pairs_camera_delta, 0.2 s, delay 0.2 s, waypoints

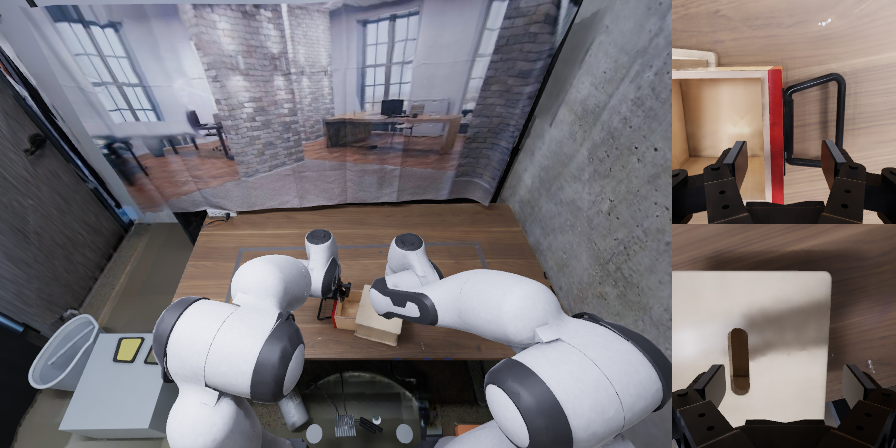R 190 260 1009, 3 66 75, 96 19 -21, 79. L -10 253 1068, 11 67 73, -98 -6 20, 51. Camera 1089, -3 -66 -75

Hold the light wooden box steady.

R: position x=+0 y=+5 z=+3 rotation rx=+0.3 ry=-0.1 rz=+0.0 | L: position x=+5 y=+7 z=+8 rotation rx=+0.4 ry=-0.1 rz=-0.1 grip=-1
